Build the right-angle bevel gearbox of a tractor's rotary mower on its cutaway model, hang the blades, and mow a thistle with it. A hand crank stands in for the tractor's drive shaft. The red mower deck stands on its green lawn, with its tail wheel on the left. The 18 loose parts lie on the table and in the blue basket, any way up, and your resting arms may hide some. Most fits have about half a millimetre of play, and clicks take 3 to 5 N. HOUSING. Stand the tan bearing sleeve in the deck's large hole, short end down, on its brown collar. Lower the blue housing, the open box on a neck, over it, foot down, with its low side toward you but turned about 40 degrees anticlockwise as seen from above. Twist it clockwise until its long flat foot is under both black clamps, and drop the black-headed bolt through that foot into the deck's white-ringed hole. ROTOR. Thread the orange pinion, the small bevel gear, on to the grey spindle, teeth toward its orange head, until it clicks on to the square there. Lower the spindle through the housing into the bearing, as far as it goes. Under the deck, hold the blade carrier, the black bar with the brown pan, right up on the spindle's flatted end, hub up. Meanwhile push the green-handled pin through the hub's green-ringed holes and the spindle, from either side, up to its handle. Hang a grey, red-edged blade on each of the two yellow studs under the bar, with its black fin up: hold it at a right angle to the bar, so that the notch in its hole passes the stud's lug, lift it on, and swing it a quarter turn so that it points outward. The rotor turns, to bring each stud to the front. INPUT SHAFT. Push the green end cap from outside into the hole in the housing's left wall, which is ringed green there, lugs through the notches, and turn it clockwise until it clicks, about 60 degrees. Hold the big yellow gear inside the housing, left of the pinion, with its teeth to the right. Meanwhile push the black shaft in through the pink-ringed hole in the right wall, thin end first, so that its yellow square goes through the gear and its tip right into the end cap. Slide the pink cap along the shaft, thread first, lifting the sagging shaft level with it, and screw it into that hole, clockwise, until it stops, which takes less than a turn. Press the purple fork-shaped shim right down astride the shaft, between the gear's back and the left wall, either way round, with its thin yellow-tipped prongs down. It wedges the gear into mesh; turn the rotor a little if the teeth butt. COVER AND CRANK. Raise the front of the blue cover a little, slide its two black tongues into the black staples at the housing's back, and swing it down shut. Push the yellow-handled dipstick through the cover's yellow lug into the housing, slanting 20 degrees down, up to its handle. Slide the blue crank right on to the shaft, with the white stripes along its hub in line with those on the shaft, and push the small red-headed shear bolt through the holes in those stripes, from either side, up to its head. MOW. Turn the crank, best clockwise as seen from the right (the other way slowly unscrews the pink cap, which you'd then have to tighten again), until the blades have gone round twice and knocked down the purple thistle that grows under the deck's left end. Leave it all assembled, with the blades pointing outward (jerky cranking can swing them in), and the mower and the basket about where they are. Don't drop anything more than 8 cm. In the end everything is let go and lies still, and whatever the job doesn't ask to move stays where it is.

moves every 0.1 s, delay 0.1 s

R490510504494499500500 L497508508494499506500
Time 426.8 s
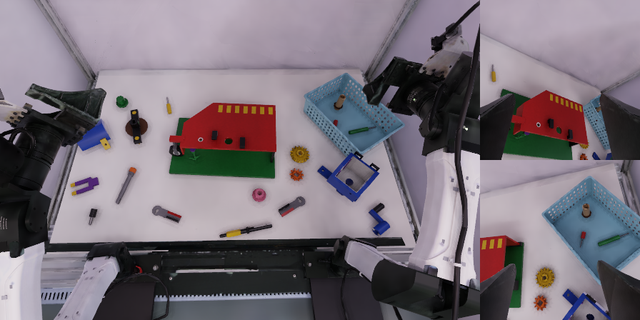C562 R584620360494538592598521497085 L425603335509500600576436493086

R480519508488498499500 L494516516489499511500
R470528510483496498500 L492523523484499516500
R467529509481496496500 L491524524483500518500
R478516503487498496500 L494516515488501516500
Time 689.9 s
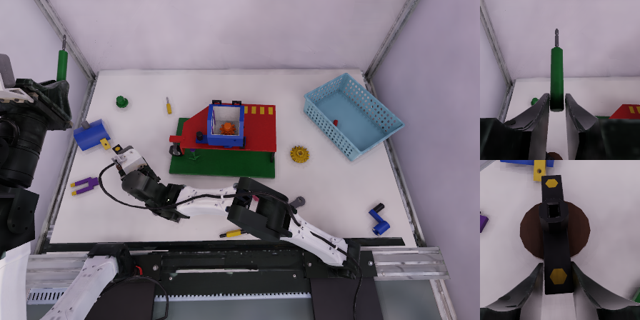C562 R418696340437529572575498566026 L418591336499491600600500501014

R526498482
R523477483501501504490
R520461485502501507490
R519458489502502506490
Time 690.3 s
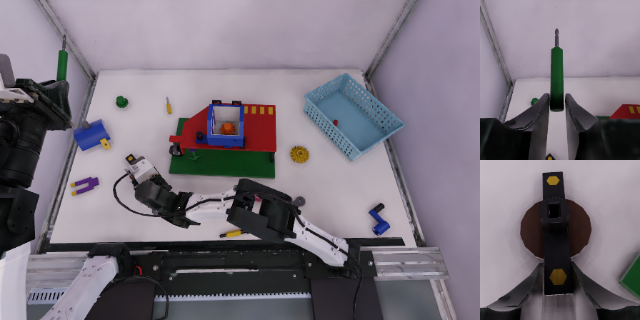C562 R426702335438534571574496567026 L418591336499491600600500501014

R519459492501502504490
R511455496501503504490
R506451498501502505490
R508454502500502503490
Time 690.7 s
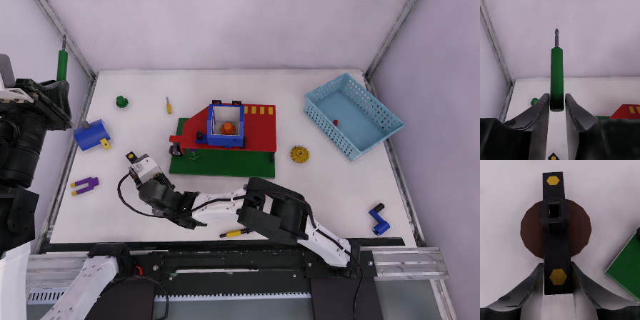C562 R428694334437531571574499567026 L418591336499491600600500501014

R511457504498502502490
R518461505497502500490
R522464504497501498490
R526466505496501498490
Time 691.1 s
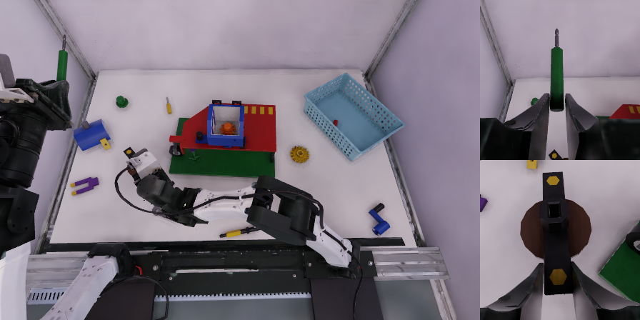C562 R430687335437532571575500566026 L418591336499491600600500501014

R530471504496500497490
R534481502495500496490
R536490501495500495490
R536496501495500495490
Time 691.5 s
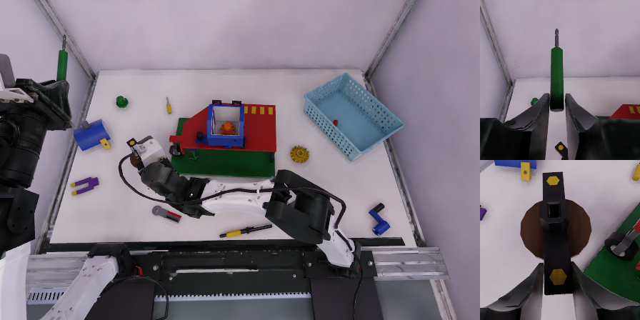C562 R436679337437534570575501566026 L418591336499491600600500501014

R535498502496500496490
R533499502497501497490 L506512505498504503490
R531499502 L513525511497509506490
R525497501 L514528512496510507490
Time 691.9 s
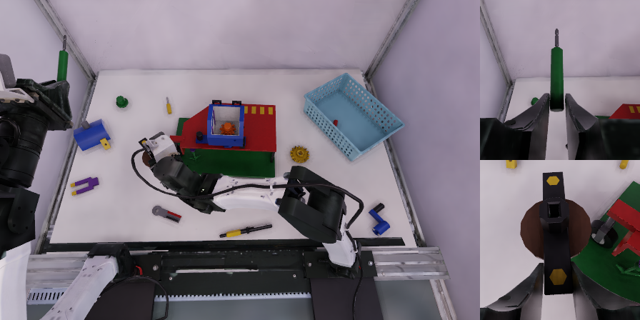C562 R444681339439538570576500565026 L418594337501493600600501500014

R523496501 L517532512496513510490
R521494502 L518528509498514511490
R521493502502501502490 L519530509499515512490
R522493503502501503490 L520535507498517513490
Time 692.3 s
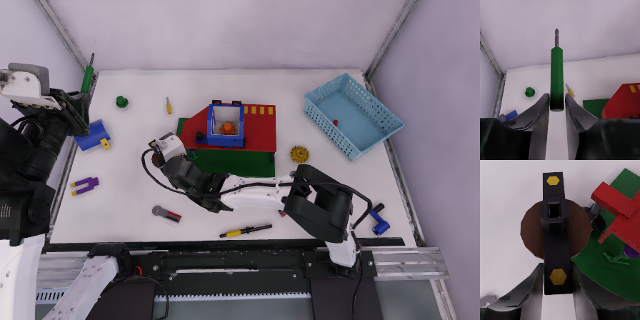C562 R450684340441541569576500565026 L422608341511502599599508488014

R521493503503501503490 L519534505499517513490
R521493504503501503490 L518532503500517512490
R521492504503501503490 L519532500501518512490
R524493506504502502490 L520532499501519511490
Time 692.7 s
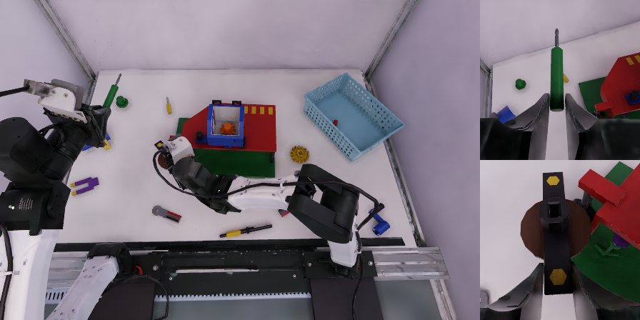C562 R453685339439539569575502566026 L426622343524510596595516474014

R527495508504503501490 L519532498501518511490
R530496510504504500490 L520533496502519510490
R533498512504505499490 L520534494502520510490
R536500514504507498490 L520536493503520509490
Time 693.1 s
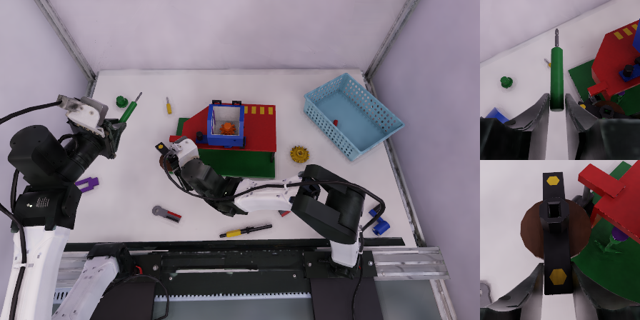C562 R455686338435537567573505568026 L430635343537517591589522460014

R533499515504508497490 L516521494504516507490
R534499517504509497490 L517521492504517506490
R537500518504509497490 L517522491505517505490
R541502519504510497490 L519531489504519505490
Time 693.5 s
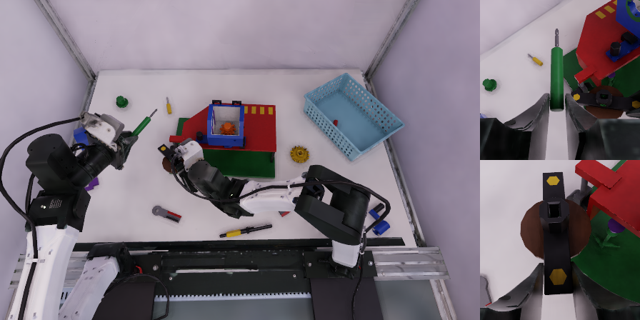C562 R458687337434536566572506570026 L434645341548520585581526448014

R538501520504510496490 L516525490503516504490
R539501521505512496490 L517523489504517503490
R541501522505512496490 L518522488505517503490
R544502522505513496490 L519529486504518502490
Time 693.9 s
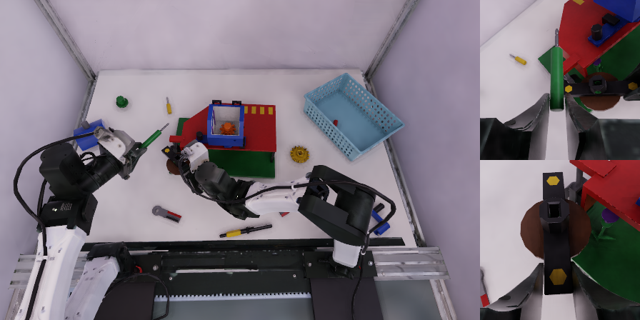C562 R461688337433536565571506570026 L437655338558522578573528438014

R546501522505513497490 L521534482503519502490
R546500522506513498490 L522532481504520501490
R547501523506514497490 L520526482504519500490
R549501523506515497490 L521526481504519499490
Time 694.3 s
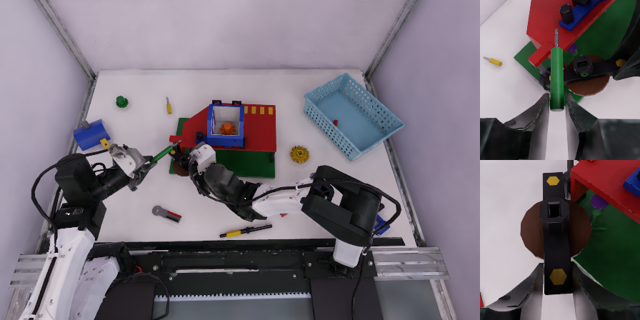C562 R467690336432535564570506571026 L442668334568524569563528428014

R549501523506515497490 L522527481504519499490
R547501522506515497490 L519523483503516498490
R552502523505516496490 L521524484501515498490
R556504525505518496490 L523523485500514497490
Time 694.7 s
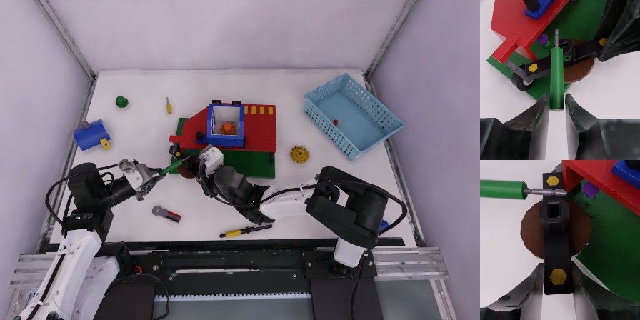C562 R470691335430533563568506573026 L446677330575524561555527421014

R561506525506519495490 L528522494496510496490
R565507526506521495490 L531519503492506495490
R567507528506522495490 L529510514491499494490
R567505529506523496490 L524506522490493494490
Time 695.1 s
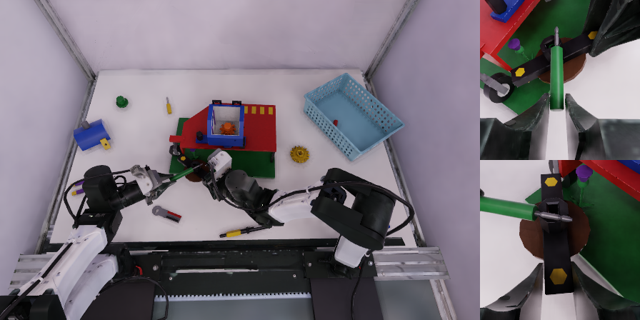C562 R479694336433534566571505570026 L455685329582526552548520414014

R555499520507517498490 L520500524493489494490
R537493503507508501490 L518492526496488493490
R529492495507503502490 L512487522499491494490
R530494494506503502490 L507485518501494495490
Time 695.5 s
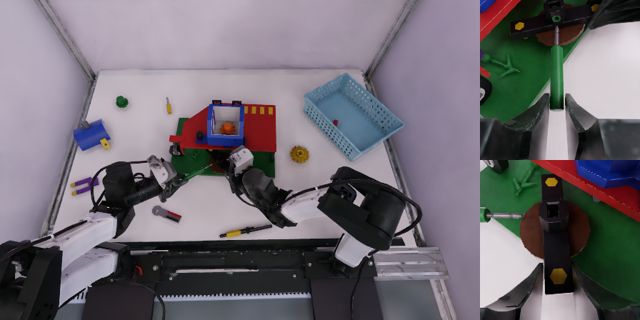C562 R493696340443533575580501560026 L460690333578530555555509417014

R531497495505503501490 L503482514504496496490
R531498496505503501490 L504483511504498497490
R528499500505503501490 L504486507503500498490
R525501503505502501490 L504488506503500498490
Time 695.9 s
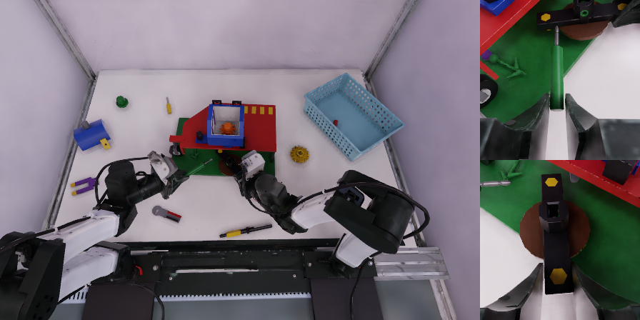C562 R501698340446531578582500558026 L460688335576528558558509419014

R514501507504501501490 L504489505502501498490
R505501508504500501490 L503493502
R499505507 L502496501
R497505506 L501499499
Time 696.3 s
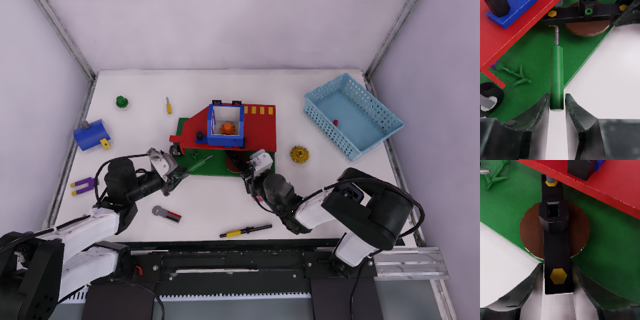C562 R504699342447529580583499556026 L460686337577526559559510420014

R496501508 L501501498
R494497510 L501501498
R493496510 L501501498
R494498509 L501501498
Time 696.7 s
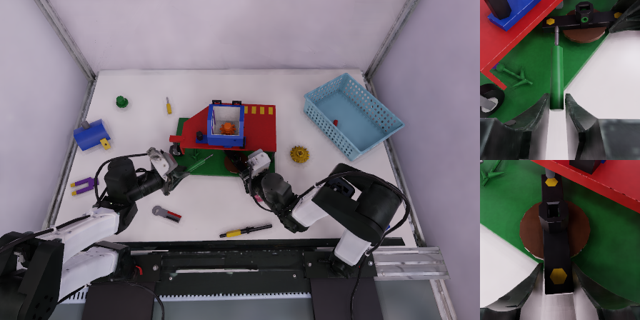C562 R503700344447529579583499556026 L460685337577525559559510420014

R496498507
R498498504
R500497503
R500497502
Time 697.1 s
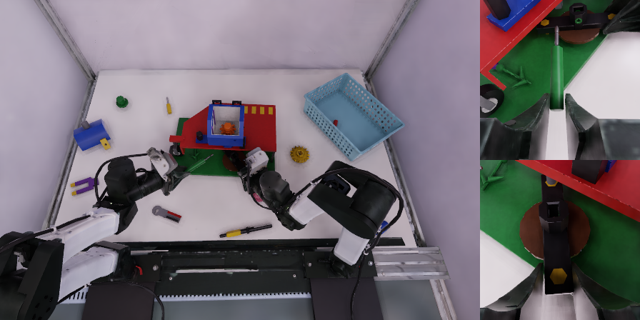C562 R502700345446528579583499556026 L461685337577525558558510419014

R500497502
R500498502
R500498502
hold
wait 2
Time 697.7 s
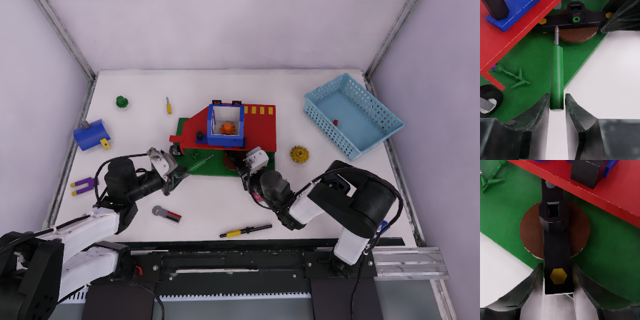C562 R502700346446527580582498557026 L461685337577525558558510419014

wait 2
R499503499499500500490
R499505498498501499490
R499505498
R499503499
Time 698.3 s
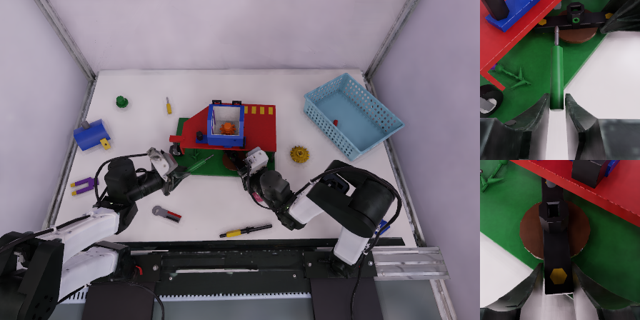C562 R502700346446527580582498557026 L461685337577525558558510419014

R501503499
R502504498
R502505498
R502505498
R502505498
R502505498
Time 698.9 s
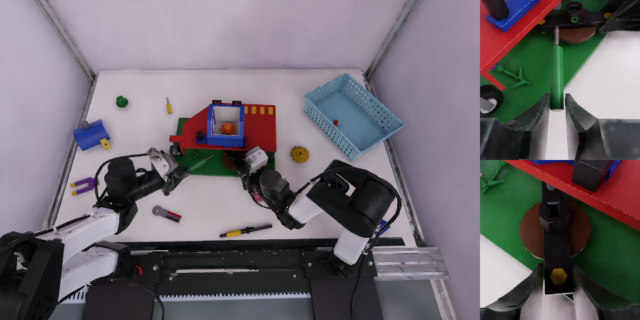C562 R502700346446528580583498556026 L461685337577525558558510419014

R501504498
R500502498
hold
hold
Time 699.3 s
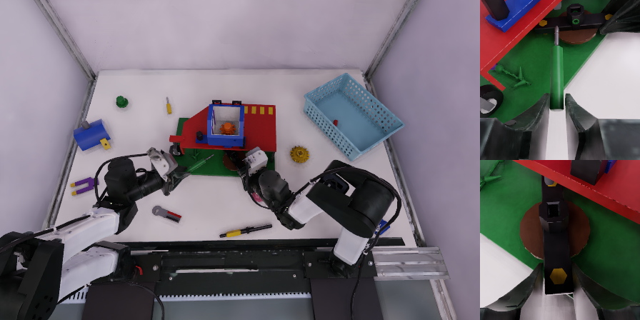C562 R502701346447529580583498556026 L461685337577525558558510419014

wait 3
R499499503499499501490
R498499506
R497499507
R495499508
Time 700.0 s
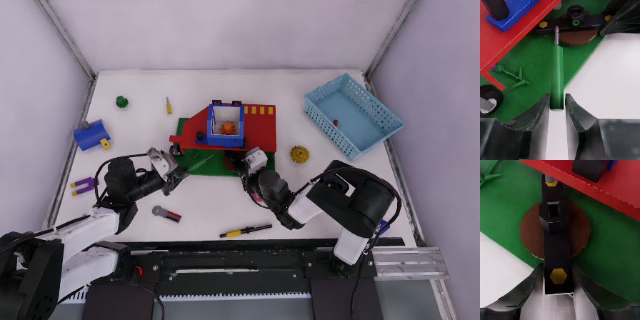C562 R501701346447529580583499556026 L461685337577525558558510419014

R495500509
R496502507
R496502507
R495501507
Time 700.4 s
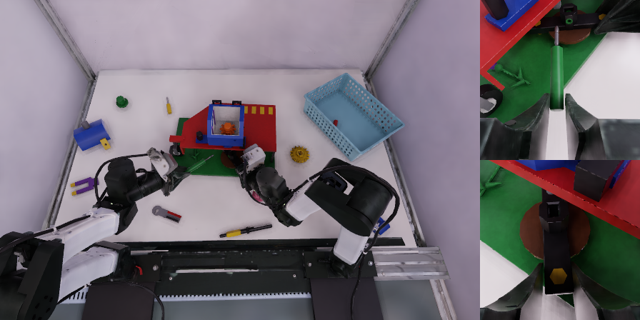C562 R500700348447529580583499556026 L461686337577525558558509419014

R496501507
R496501507
R496501507
R497502507
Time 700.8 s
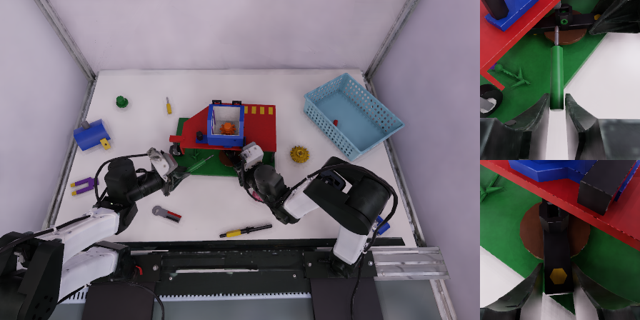C562 R499700350447529580583499556026 L461686337577525558558509419014

R497500506
R498499505
R498499504
R499498504
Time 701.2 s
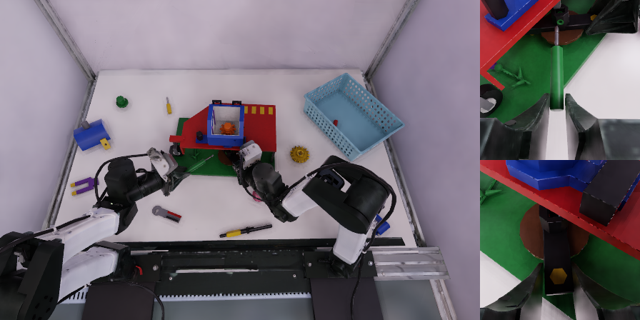C562 R498700350447530579583499556026 L461686337577526558558509419014

R499498503
R500498503
R500498503
R499497503
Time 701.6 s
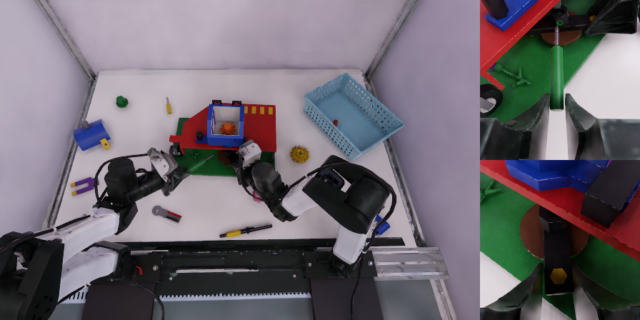C562 R498700351447530579583499556026 L461686337577526558558509419014

R499497503
R499497501
R499498500
hold
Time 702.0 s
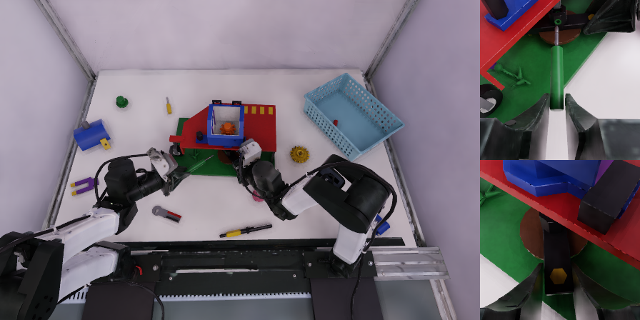C562 R497700351446530579582500557026 L461686337577526558558509419014

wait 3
R500497500
R499494499502500499490
R499492499
R500489500
R501486501
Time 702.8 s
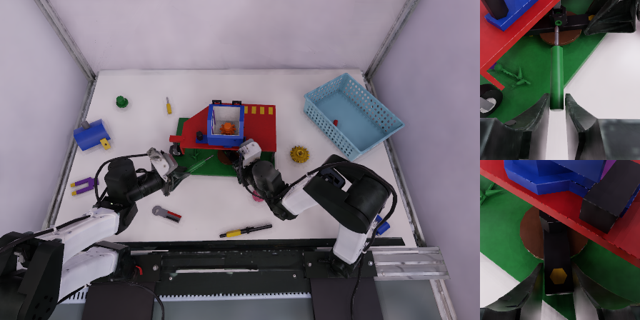C562 R498700351446531578582499557026 L461686337577526558558509419014

R500485501
R500489501
R500493501
R500495501
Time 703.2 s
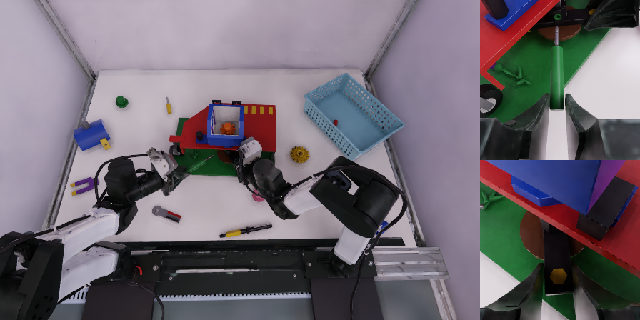C562 R498697351446530579582500557026 L461686337577526558558509419014

R500495501
R500495501
R500494502
R500495502
